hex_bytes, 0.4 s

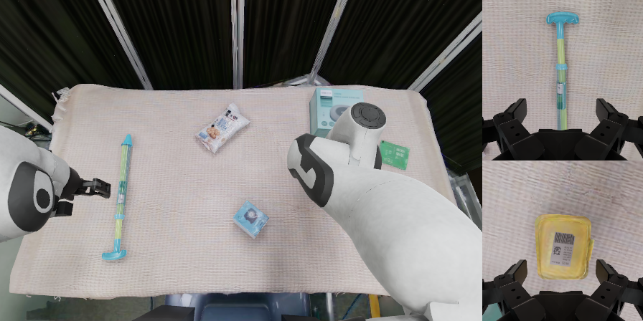R 253 777 276, 1 100 1, -97 1 -26, 85. L -391 669 164, 0 100 0, -100 0 -6, 85. Camera 867, 0 93 36, 100 0 0

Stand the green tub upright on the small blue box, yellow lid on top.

8057FF801800800800017800800800800800800004
